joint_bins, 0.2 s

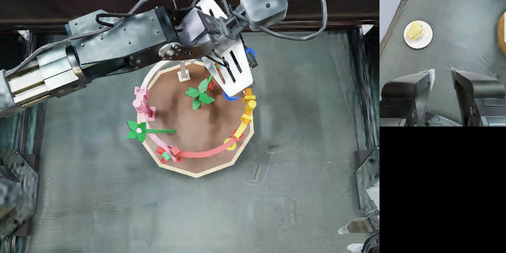R joints 14 -46 46 -175 -60 172, -75 -247 213, -19 46 -87, 93 38 -1, 21. L joints 23 22 -22 -1 48 0, 231 -92 245, 24 -62 -75, 93 38 -2, 24. Camera 2 5 718, 22 1 -98, -1 -100 -1

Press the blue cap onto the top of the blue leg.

128 128 128 128 128 128 87 128 128 130 128 126 128 0
